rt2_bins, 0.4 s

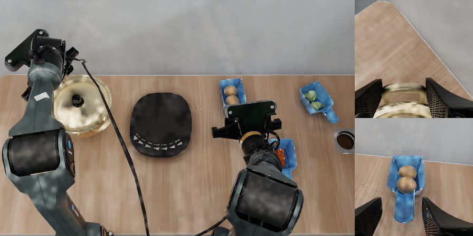R 335 -195 68, 81 12 -57, 16 -99 1, 47. L 394 285 123, 27 31 -91, 80 -60 3, 53. Camera -120 -42 976, 44 1 -90, 1 -100 0

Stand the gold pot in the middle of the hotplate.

0 128 128 128 128 128 128 137 136 81 132 129 129 107 223
